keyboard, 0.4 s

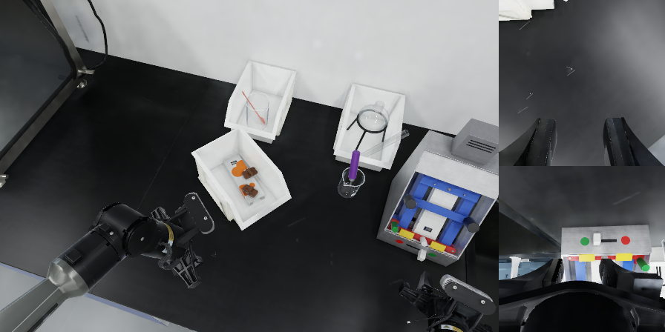R 392 701 157, 39 53 75, -88 -1 47, 38. L -112 647 211, 28 95 16, 52 -1 -85, 29. Camera 790, 0 84 54, 100 -1 0

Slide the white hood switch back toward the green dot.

R> a5 r8 s15 x1
